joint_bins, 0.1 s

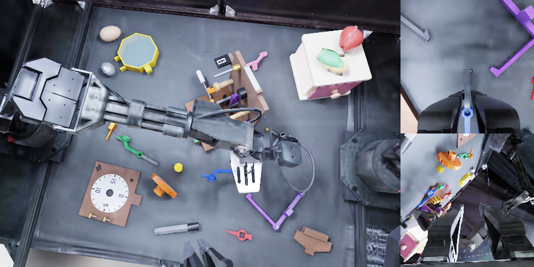R joints 49 33 -17 -64 91 -17, -224 -12 196, 69 59 -42, -11 66 74, 25. L joints -2 43 -32 -9 66 -9, -56 -110 62, -16 -20 -97, -97 -13 19, 7. Camera -128 -18 718, 23 4 -97, 13 -99 -1

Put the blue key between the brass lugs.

127 129 122 130 129 130 95 130 124 129 129 129 129 0
